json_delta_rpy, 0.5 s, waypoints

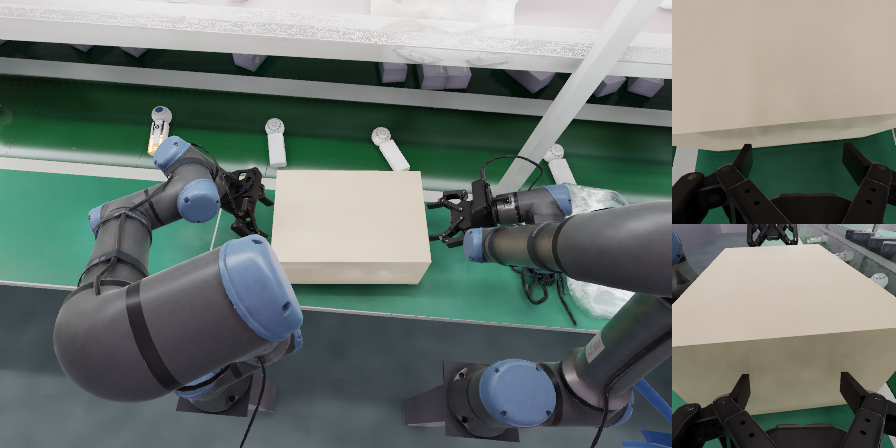R 405 -174 111, 0 87 -50, 100 -1 0, 88. L 370 234 115, 0 -53 -85, -100 0 0, 88. Camera -91 40 1015, 46 2 -89, 8 -100 2

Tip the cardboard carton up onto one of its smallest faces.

{"right": {"position": {"x": -3.5, "y": 9.6, "z": -0.4}, "rotation": {"roll": 0.0, "pitch": 0.1, "yaw": 0.0}}, "left": {"position": {"x": 1.4, "y": -13.9, "z": 0.6}}}
